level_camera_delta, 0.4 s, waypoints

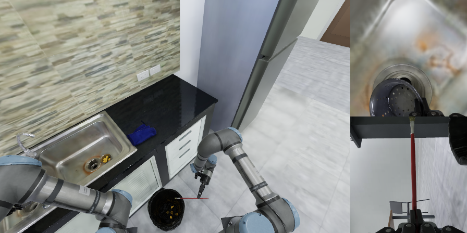R 139 1258 330, -46 0 -89, 1 100 -1, 5. L -950 997 209, 1 100 1, -11 1 -99, 6. Camera 872, -2 73 68, 100 3 0

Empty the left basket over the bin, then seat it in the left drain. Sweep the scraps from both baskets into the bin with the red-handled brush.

R500500499499499501496 L495515499502497498494
